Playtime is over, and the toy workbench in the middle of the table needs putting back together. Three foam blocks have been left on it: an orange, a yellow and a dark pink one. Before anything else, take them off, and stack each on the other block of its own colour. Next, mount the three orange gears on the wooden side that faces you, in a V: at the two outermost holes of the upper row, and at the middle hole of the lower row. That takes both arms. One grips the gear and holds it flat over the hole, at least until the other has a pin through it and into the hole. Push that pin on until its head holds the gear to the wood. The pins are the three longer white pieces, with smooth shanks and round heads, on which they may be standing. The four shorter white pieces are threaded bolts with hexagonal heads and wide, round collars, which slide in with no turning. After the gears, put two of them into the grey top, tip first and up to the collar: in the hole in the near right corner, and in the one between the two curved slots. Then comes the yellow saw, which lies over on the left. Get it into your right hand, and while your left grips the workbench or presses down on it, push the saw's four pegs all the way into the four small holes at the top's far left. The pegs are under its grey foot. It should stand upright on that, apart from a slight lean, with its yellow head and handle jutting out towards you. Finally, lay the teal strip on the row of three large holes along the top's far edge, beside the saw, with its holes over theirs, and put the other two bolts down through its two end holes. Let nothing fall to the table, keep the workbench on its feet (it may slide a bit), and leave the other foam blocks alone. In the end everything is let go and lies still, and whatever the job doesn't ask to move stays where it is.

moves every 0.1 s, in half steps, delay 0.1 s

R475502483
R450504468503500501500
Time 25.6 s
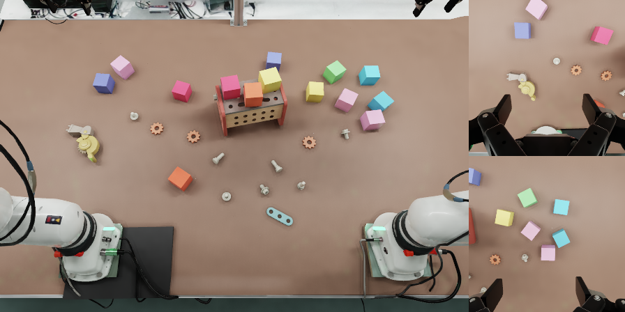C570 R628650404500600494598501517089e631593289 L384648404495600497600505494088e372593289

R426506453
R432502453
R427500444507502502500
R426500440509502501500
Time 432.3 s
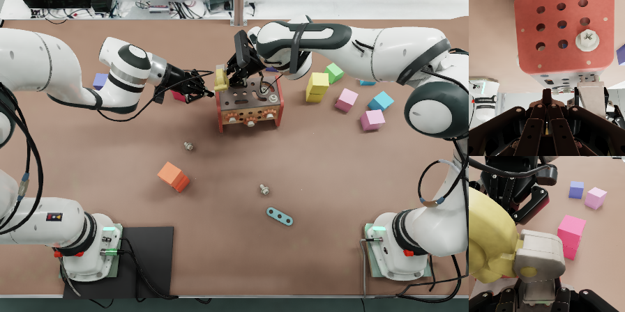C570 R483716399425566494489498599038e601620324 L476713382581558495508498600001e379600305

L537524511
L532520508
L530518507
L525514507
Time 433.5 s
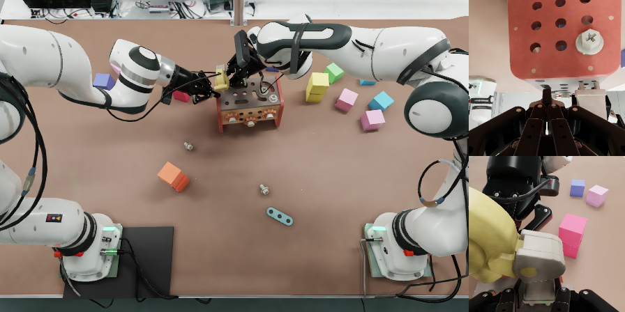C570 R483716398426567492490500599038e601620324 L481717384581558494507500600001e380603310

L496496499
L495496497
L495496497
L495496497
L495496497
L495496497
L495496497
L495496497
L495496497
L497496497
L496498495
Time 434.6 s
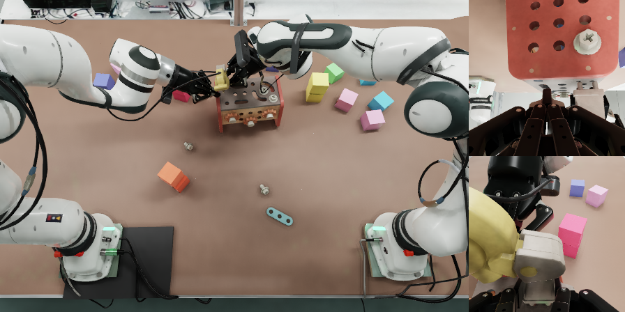C570 R483716398426567493490500599038e601620324 L481716384581558495507500600001e380603310

L498500494
L498502494
L499502496
hold
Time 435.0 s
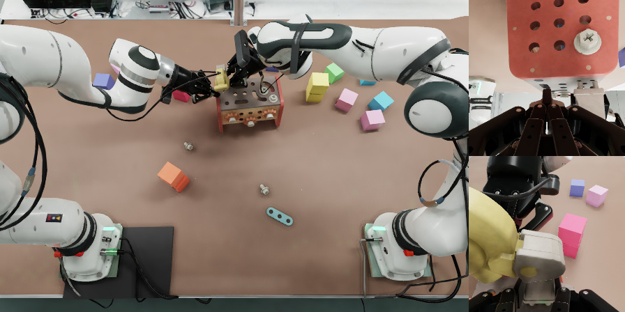C570 R483716398426567492490500599038e601620324 L480716384581558495507500600001e380602310

L499502498
L500504500
L500508500
L500510500
L501512502
L501512504
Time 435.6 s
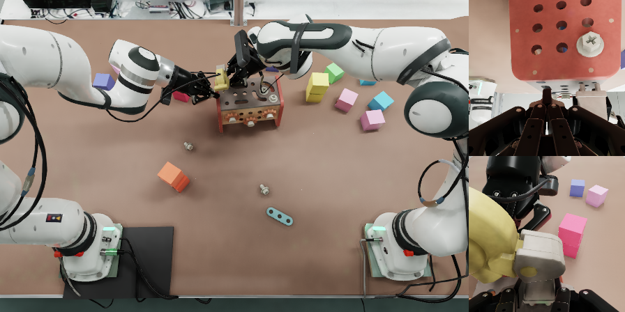C570 R483716398426567492490500599038e601620324 L480717383581558494507501600001e380602310

L504514505
L504514505
L504516505
L504518507
L505518509
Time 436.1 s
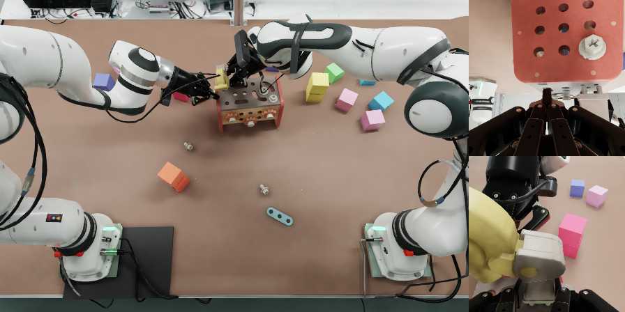C570 R483716398426567492490500599038e601620324 L480718382581559494507501600001e380602310

L505520509
L506520511
L506522511
L506524513
L506526513
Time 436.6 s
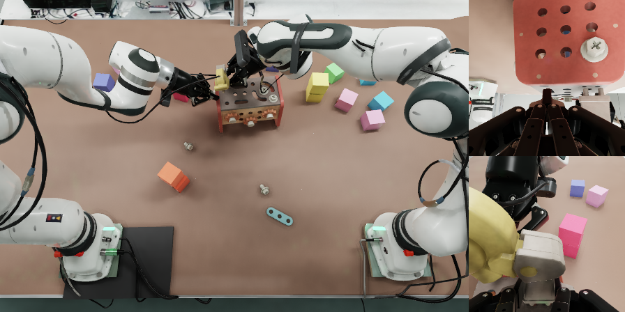C570 R483716398426567492490500599038e601620324 L479718382581559494507502600001e380602310

L506526513
L506526513
L507524515
L507524515
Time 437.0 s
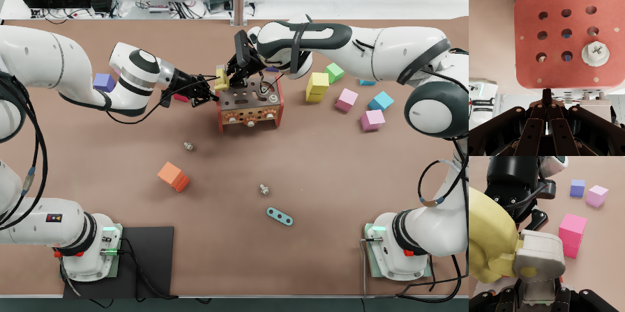C570 R483716398426567492490500599038e601620324 L479719382581559493507502600001e380603311

L507522515
L509520514
L509520514
L509520514
L509520514
L509520514
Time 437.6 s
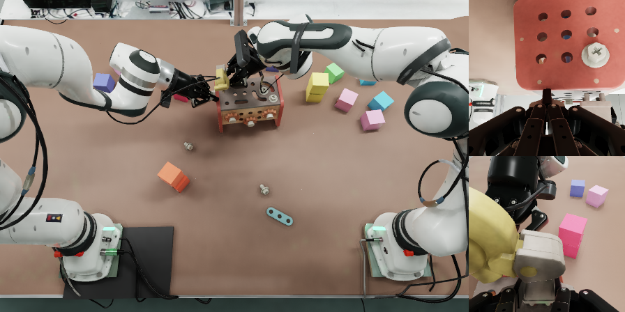C570 R483716398426567492490500599038e601620324 L479720382581559493507501600001e380603311

L506520513
L505520509
L502520508
L501520504
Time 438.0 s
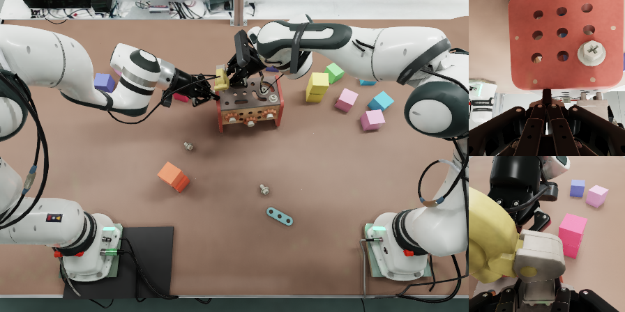C570 R483716398426567492490500599038e601621324 L480720383582558494507500600001e380604312

L501520504
L501520504
R499502498 L501520504
R499504496500498500490 L501520504
R500506494500496500490 L501520504
R500508494 L501520504
R500508494 L501520504
R501508496 L501520504
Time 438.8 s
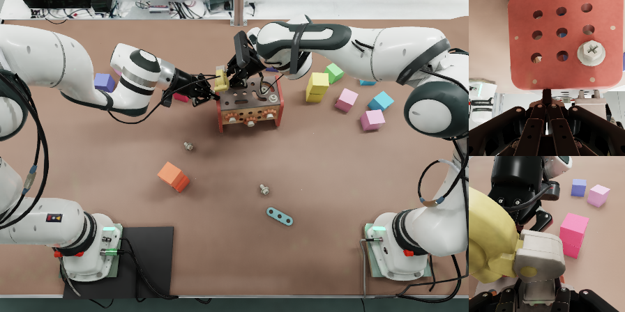C570 R483717398426567492489500599038e601621324 L480720383582558494507500600001e380604312

R501508497 L501520504
R502508499 L501520504
R502506499 L501520504
R502508499 L501520504
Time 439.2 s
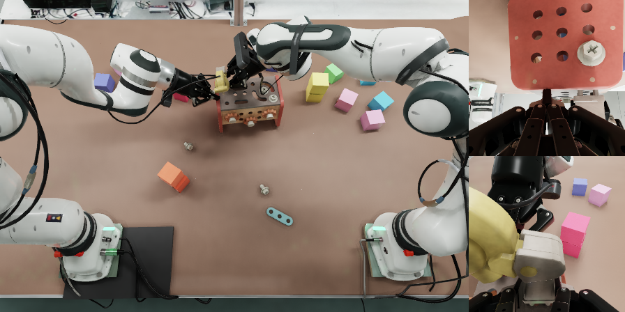C570 R483717397426567491488500599038e601621324 L480720383582558494507500600001e380604312

R500508500 L501520504
R501508502 L501520504
R501508502 L501520504
R501510502 L501520504
R499510504 L501520504
R499510504 L501520504
R499510504 L501520504
R500510506 L501520504
R498510507 L501520504
R498510507 L501520504
R500512506 L501520504
R500512506 L501520504
R501512504 L501520504
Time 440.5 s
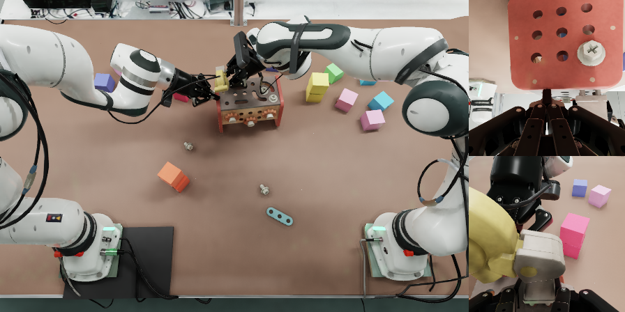C570 R482717398426566491488500599038e601622325 L480720383582557494507500600001e380604312

R501512502 L501520504
R502512499 L501520504
R502512499 L501520504
R501512497 L501520504
R501512497 L501520504
R501512496 L501520504
R501512496 L501520504
R502512493 L501520504
R502512493 L501520504
R502512493 L501520504
R501512491 L501520504
R501512491 L501520504
R502512493 L501520504
R500512494 L501520504
R500514494 L501520504
R501514496 L501520504
R501514496 L501520504
R499514496 L501520504
R499514498 L501520504
R499514498 L501520504
R499514498 L501520504
R499514498 L501520504
R499514498 L501520504
R499514498 L501520504
R499514498 L501520504
R499514498 L501520504
R499514498 L501520504
R499514498 L501520504
R499514498 L501520504
R499510498 L501520504
R499506498 L501520504
R499504498 L501520504
R500500500 L501520504
R502496499 L501520504
R502492499 L501520504
R502492499 L501520504
R502494499 L501520504
R501494497 L501520504
R501494497 L501520504
R501494497 L501520504
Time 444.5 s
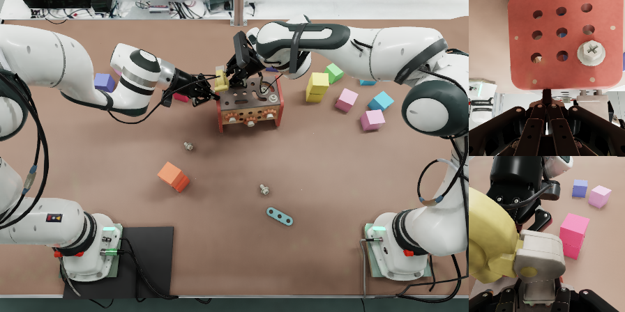C570 R482717398426566491487499599038e601622325 L480720383582557494507500600001e380604312

R501494497 L501520504
R501494497 L501520504
R501494497 L501520504
R501494497 L501520504
R501494497 L501520504
R501494497 L501520504
R501494497 L501520504
R501494497 L501520504
R501496497 L501520504
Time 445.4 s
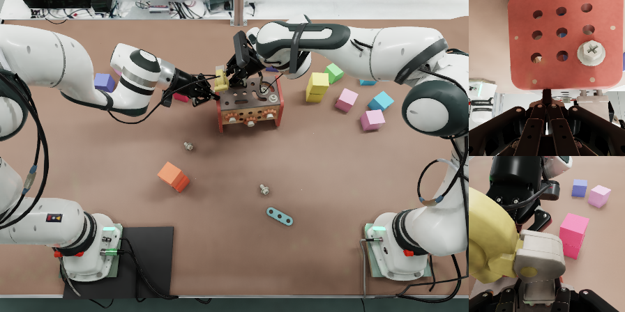C570 R482717398426566491488500599038e601622325 L480720383582557494507500600001e380604312

L501520504
L501520504
R501502496 L501520504
R501502496 L501520504
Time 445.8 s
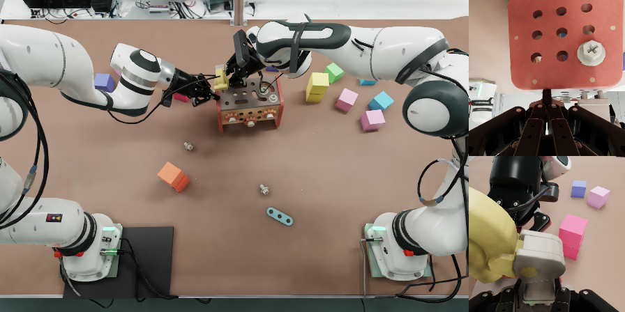C570 R482716399426566491488500599038e601622325 L480720383582557494507500600001e380604312

R501502496 L501520504
L501520504
L501520504
L501520504
L501520504
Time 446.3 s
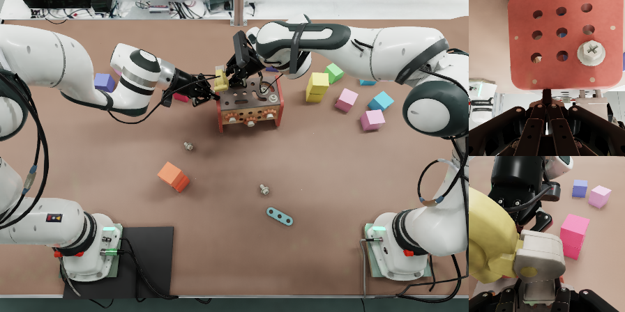C570 R482716398426567491488500599038e601621325 L480720383582557494507500600001e380604312

L501520504
L501520504
R502502499 L501520504
R503504497497500499490 L501520504
R504504494 L501520504
R504502494 L501520504
R503502495 L501520504
R501504497 L501520504
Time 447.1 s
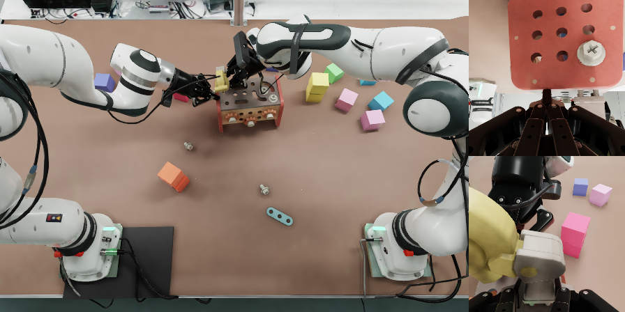C570 R483717397426567491488501599038e601621325 L480720383582557494507500600001e380604312

R501504497 L501520504
R500506500 L501520504
R500506500 L501520504
R500508500 L501520504
R500508500 L501520504
R501508502 L501520504
R499508503 L501520504
R499508504 L501520504
R499508504 L501520504
R498510507 L501520504
R498510507 L501520504
R499510509 L501520504
R499510509 L501520504
R497510511 L501520504
R497510511 L501520504
R498510513 L501520504
R497510511 L501520504
R497510511 L501520504
R497510509 L501520504
R496510508 L501520504
R498510507 L501520504
R497510505 L501520504
R497512505 L501520504
R497512503 L501520504
R497512503 L501520504
R496512501 L501520504
R498512501 L501520504
R497512499 L501520504
R496512501 L501520504
R496512501 L501520504
R497512503 L501520504
R497512503 L501520504
R496512506 L501520504
R496512506 L501520504
R496512508 L501520504
R496512508 L501520504
R494512508 L501520504
R495512510 L501520504
R495512510 L501520504
R495512510 L501520504
R495512510 L501520504
R495512510 L501520504
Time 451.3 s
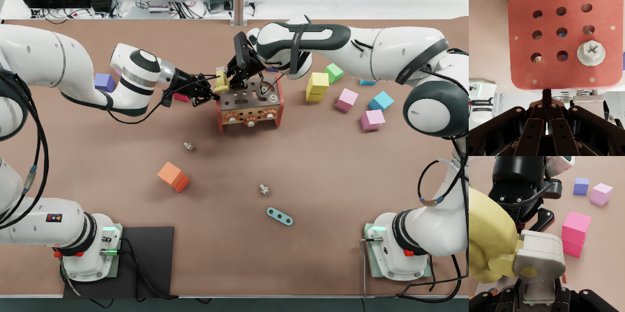C570 R483717397426567490488501599038e601621325 L480720383582557494507500600001e380604312

R497512509 L501520504
R496512508 L501520504
R496512508 L501520504
R496512508 L501520504
R498508507 L501520504
R497506505 L501520504
R499502504 L501520504
R501498502 L501520504
R503494501 L501520504
R504492499 L501520504
R504492499 L501520504
R504492499 L501520504
R504492499 L501520504
R504492499 L501520504
R504492499 L501520504
R504492499 L501520504
R504492499 L501520504
R504492499 L501520504
R502492499 L501520504
R501492497 L501520504
R498492494 L501520504
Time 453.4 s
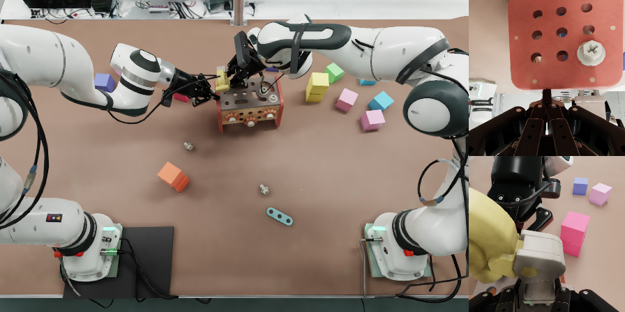C570 R483717398426567490488501599038e602621325 L480720383582557494507500600001e380604312

R498494494 L501520504
R498496494 L501520504
R499498496 L501520504
L501520504
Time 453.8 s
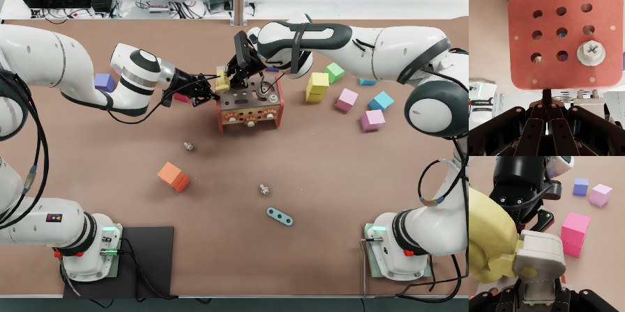C570 R483716397426567490488501599038e602621324 L480720383582557494507500600001e380604312

L501520504
L501520504
L501520504
L501520504
R496502499 L501520504
R494506500 L501520504
R494508500 L501520504
R494510502 L501520504
R494510502 L501520504
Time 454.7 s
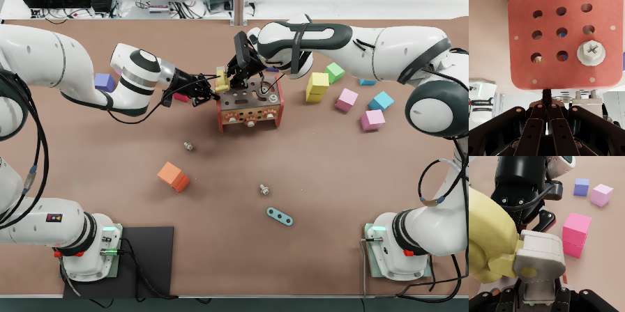C570 R483717397426567490488501599038e602621324 L480720383582557494507500600001e380604312

R495512504 L501520504
R495512504 L501520504
R495512504 L501520504
R494512506 L501520504
R492510509 L501520504
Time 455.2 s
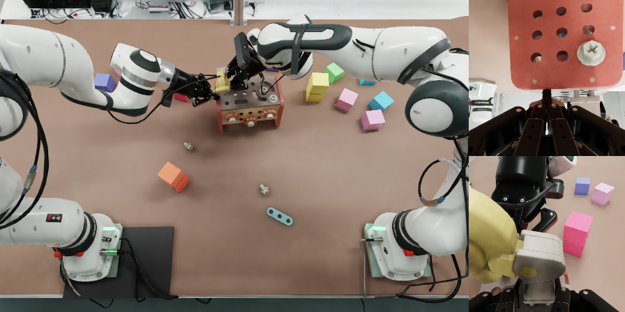C570 R483717396427567490487502599038e602621324 L480720383582557494507500600001e380604312

R493510511 L501520504
R493510511 L501520504
R492510513 L501520504
R492510513 L501520504
R492510515 L501520504
R490512516 L501520504
R491512518 L501520504
R491512518 L501520504
R489512518 L501520504
R489512518 L501520504
R488512516 L501520504
R488512516 L501520504
R488512514 L501520504
R487512513 L501520504
R490510509 L501520504
R492510502 L501520504
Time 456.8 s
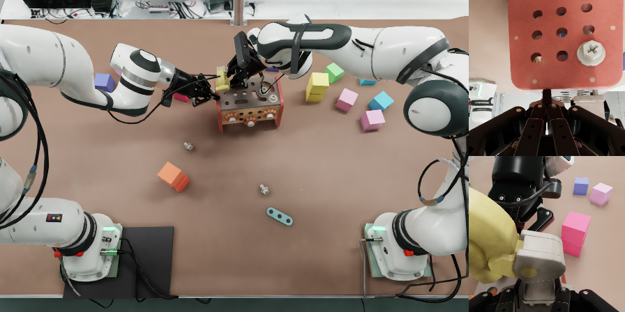C570 R483717398426567490488501599038e602621325 L480720383582557494507500600001e380604312

R493510498 L501520504
R494510496 L501520504
R494510494 L501520504
R496510493 L501520504
R495512491 L501520504
R495512491 L501520504
R495512491 L501520504
R494512494 L501520504
R494512494 L501520504
R494512496 L501520504
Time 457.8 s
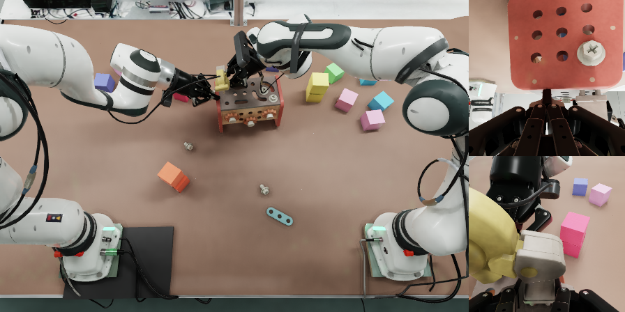C570 R483717398426567490488501599038e602622325 L480720383582557494507500600001e380604312

R495512497 L501520504
R497512499 L501520504
R498512501 L501520504
R496512501 L501520504
R496512501 L501520504
R497512503 L501520504
R497512503 L501520504
R497512503 L501520504
R497512503 L501520504
R497512503 L501520504
R497512503 L501520504
R497512503 L501520504
R497512503 L501520504
R497512503 L501520504
R497508503 L501520504
R499506503 L501520504
R499502503 L501520504
R500498500 L501520504
R500494500 L501520504
R502492499 L501520504
R502492499 L501520504
R502492499 L501520504
R502492499 L501520504
R502492499 L501520504
R502492499 L501520504
R502492499 L501520504
R502492499 L501520504
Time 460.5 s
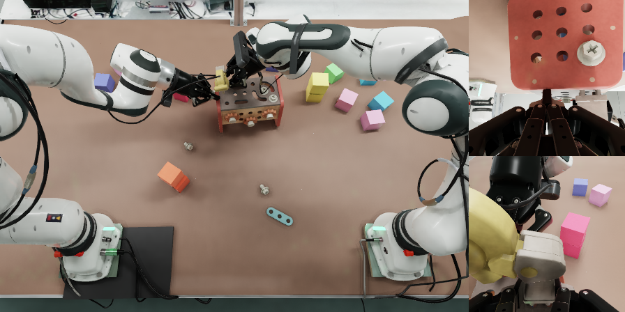C570 R482717398426567490488501599038e601622325 L480720383582557494507500600001e380604312

R502492499 L501520504
R502492499 L501520504
R502492499 L501520504
R503492501 L501520504
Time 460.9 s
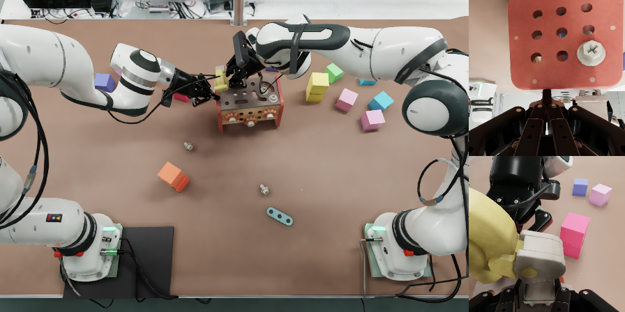C570 R482717398426567490488501599038e601622325 L480720383582557494507500600001e380604312

R504494499 L501520504
R504496499 L501520504
L501520504
L501520504
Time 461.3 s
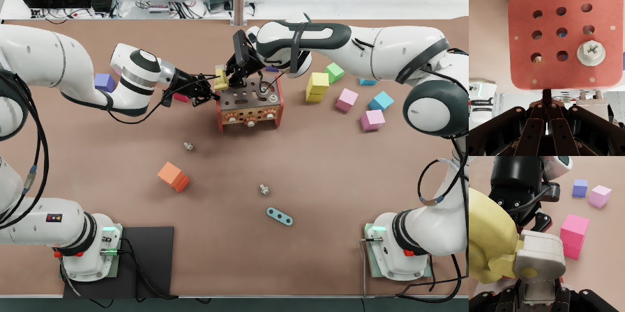C570 R482716398426567490488501599038e602622325 L480720383582557494507500600001e380604312

R502504499 L501520504
L501520504
L501520504
L501520504
L501520504
R503502497 L501520504
R504504494502500499490 L501520504
R504504494 L501520504
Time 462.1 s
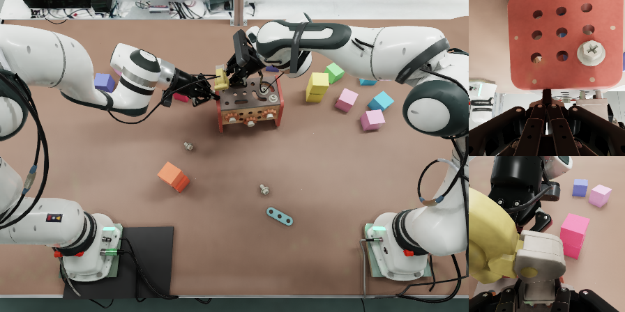C570 R482716398426567490488501599038e601622325 L480720383582557494507500600001e380604312

R506504492 L501520504
R504504494 L501520504
R505504496 L501520504
R504502499 L501520504
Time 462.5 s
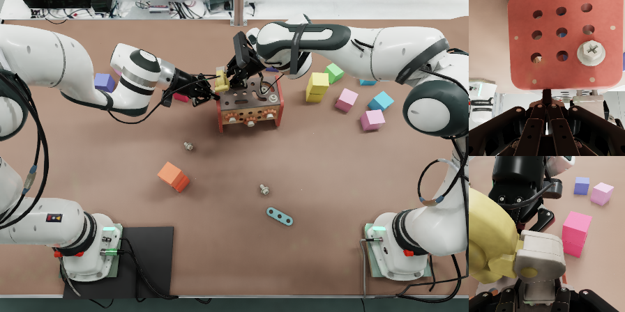C570 R483717397427567490487502599038e601621325 L480720383582557494507500600001e380604312

R502504499 L501520504
R502506499 L501520504
R502508499 L501520504
R503508501 L501520504
R503508501 L501520504
R503508503 L501520504
R501508504 L501520504
R502508506 L501520504
R502508506 L501520504
R501508508 L501520504
R501508508 L501520504
R501510510 L501520504
R501510510 L501520504
R500510513 L501520504
R500510513 L501520504
R499510511 L501520504
R499510511 L501520504
R501510508 L501520504
R501510508 L501520504
R500510506 L501520504
R499510504 L501520504
R499510503 L501520504
R500510500 L501520504
R500510500 L501520504
R499512498 L501520504
R499512498 L501520504
R499512496 L501520504
R499512498 L501520504
R499512498 L501520504
R498512501 L501520504
R498512501 L501520504
R498512501 L501520504
R497512503 L501520504
R497512503 L501520504
R497512505 L501520504
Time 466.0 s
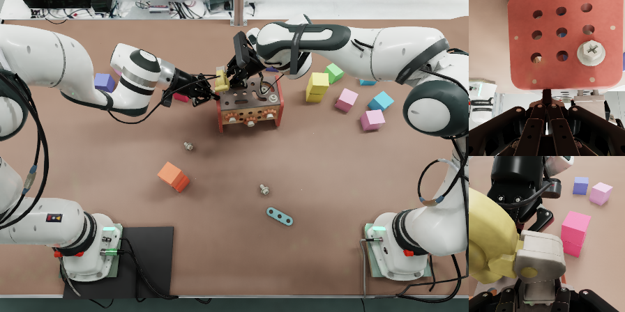C570 R483717398427567490488501599038e601621325 L480720383582557494507500600001e380604312

R497512505 L501520504
R497512505 L501520504
R497512505 L501520504
R497512505 L501520504
R497512505 L501520504
R497512505 L501520504
R497512505 L501520504
R497512505 L501520504
R497512505 L501520504
R497512505 L501520504
R497508505 L501520504
R499506503 L501520504
R499502503 L501520504
R501498502 L501520504
R502496499 L501520504
R502492499 L501520504
R502492499 L501520504
R502492499 L501520504
R502492499 L501520504
R501492497 L501520504
R501492497 L501520504
R501492497 L501520504
R501492497 L501520504
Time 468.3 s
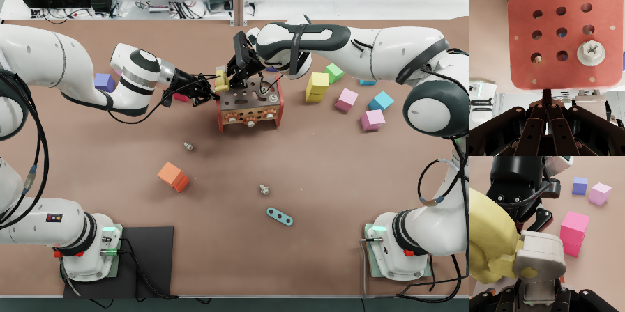C570 R483717398427568491488500599038e601621325 L480720383582557494507500600001e380604312

R503492497 L501520504
R503492497 L501520504
R503492497 L501520504
R501492497 L501520504
R499494498 L501520504
R499496498 L501520504
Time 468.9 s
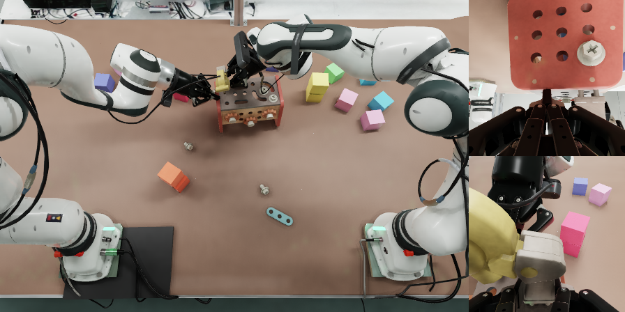C570 R483717398427567491488500599038e602621325 L480720383582557494507500600001e380604312

L501520504
L501520504
L501520504
L501520504
R497502499 L501520504
R497504497 L501520504
R497506497 L501520504
R497506497 L501520504
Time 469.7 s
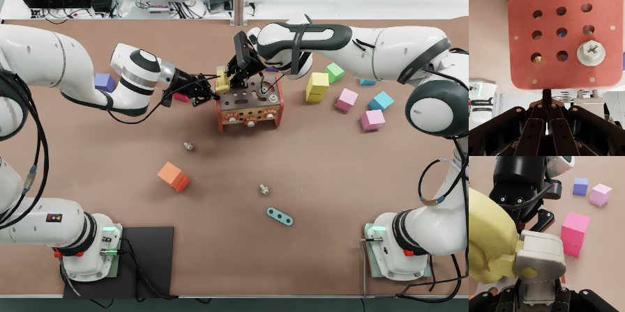C570 R483717397427567491488500599038e602621324 L480720383582557494507500600001e380604312

R496506499 L501520504
R496506501 L501520504
R496508501 L501520504
R496510501 L501520504
R495508504 L501520504
R496508506 L501520504
R494508506 L501520504
R494508506 L501520504
R494510508 L501520504
R492510509 L501520504
R493510511 L501520504
R493510511 L501520504
R492510513 L501520504
R492510513 L501520504
R492510515 L501520504
R492512515 L501520504
R492512515 L501520504
R492512513 L501520504
R491512511 L501520504
R491512511 L501520504
R492512509 L501520504
